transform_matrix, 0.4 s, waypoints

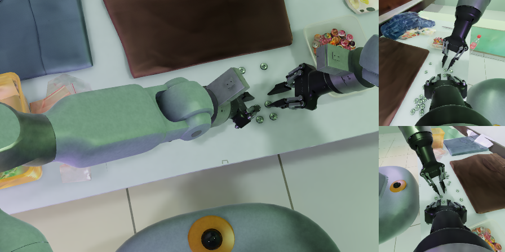R 437 -188 28, 13 56 -82, 97 -25 -1, 23. L 436 -151 29, 17 -55 -82, -95 -30 0, 23. Camera 96 66 1229, 26 -6 -96, -22 -97 0
right matrix: 0.215 0.967 0.134 0.437 0.791 -0.253 0.557 -0.188 0.573 -0.013 -0.820 0.028; gripper: 0.023
left matrix: 0.251 -0.953 0.169 0.436 -0.781 -0.303 -0.546 -0.151 0.571 0.005 -0.821 0.029; gripper: 0.023

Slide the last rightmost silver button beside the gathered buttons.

right matrix: 0.399 0.875 0.274 0.510 0.717 -0.484 0.501 -0.198 0.571 -0.003 -0.821 0.024; gripper: 0.024
left matrix: 0.392 -0.876 0.280 0.513 -0.720 -0.482 -0.499 -0.145 0.572 -0.006 -0.820 0.026; gripper: 0.024
